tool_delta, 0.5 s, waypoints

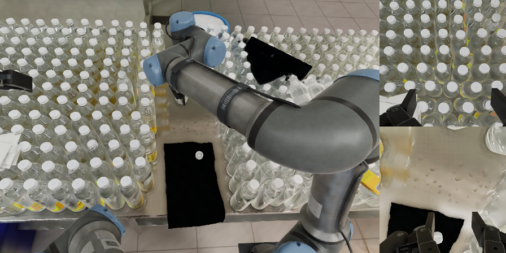R 46 695 574, 14 98 -13, 92 -8 39, 47. L -382 421 360, -4 86 51, 100 1 6, 87. Camera 864, 6 84 54, 100 -7 0

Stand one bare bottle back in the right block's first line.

R622531386507545539499
